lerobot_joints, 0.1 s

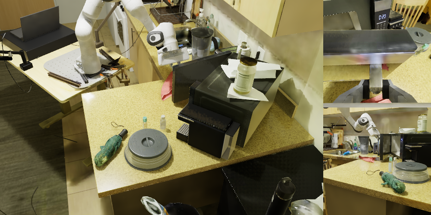R joints 48 30 -36 -111 -15 160 101, 680 167 246, 49 -21 -84, -39 -92 1, 17. Camera 1673 -1083 1240, -51 58 -64, 75 67 0
{"j1.pos": 48.3, "j2.pos": 30.3, "j3.pos": -35.6, "j4.pos": -111.1, "j5.pos": -14.8, "j6.pos": 160.3, "j7.pos": 100.8, "grip.pos": 22}

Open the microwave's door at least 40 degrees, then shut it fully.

{"j1.pos": 33.8, "j2.pos": 32.9, "j3.pos": -24.0, "j4.pos": -104.3, "j5.pos": -9.4, "j6.pos": 162.6, "j7.pos": 83.5, "grip.pos": 0}
